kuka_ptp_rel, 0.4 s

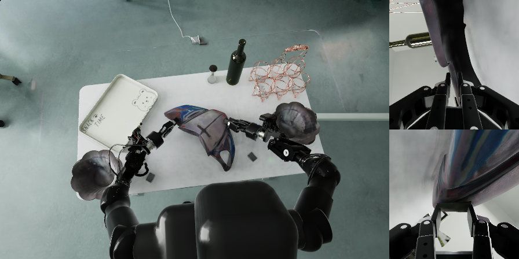R joints 41 -25 11 54 -74 1 29, 461 -135 68, 58 71 -39, -34 66 67, 38. L joints -28 10 -45 -39 70 -26 -35, 477 119 76, 67 -72 -19, -3 22 -97, 14. Camera 74 49 1166, 31 -1 -95, -8 -100 -1

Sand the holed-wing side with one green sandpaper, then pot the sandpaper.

R: PTP_REL {A1 0.97, A2 -1.84, A3 -1.30, A4 5.20, A5 -4.09, A6 -3.24, A7 -2.98}
R: GRIP(0.0)
L: PTP_REL {A1 -0.06, A2 0.02, A3 -0.02, A4 -0.02, A5 -0.10, A6 -0.14, A7 0.17}
L: GRIP(0.0)
